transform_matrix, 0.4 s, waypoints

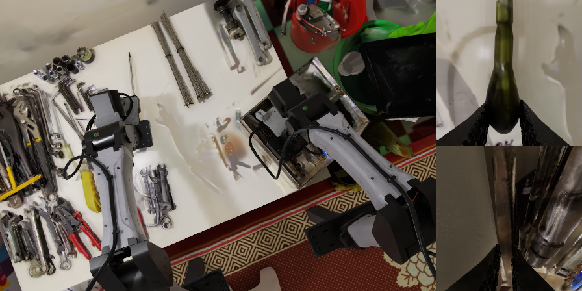R 264 -144 49, -22 22 -95, 25 -93 -27, 14. L 459 181 37, 14 -5 -99, -26 -97 1, 32. Camera 295 22 874, 6 -3 -100, -40 -92 0
right matrix: 0.944 0.248 -0.219 0.264 0.296 -0.929 0.222 -0.144 -0.149 -0.274 -0.950 0.049; gripper: 0.014
left matrix: 0.956 -0.259 0.138 0.459 -0.255 -0.966 -0.047 0.181 0.146 0.010 -0.989 0.037; gripper: 0.032

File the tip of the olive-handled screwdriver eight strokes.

right matrix: 0.953 0.240 -0.186 0.272 0.282 -0.926 0.249 -0.140 -0.112 -0.290 -0.951 0.036; gripper: 0.000
left gripper: 0.000
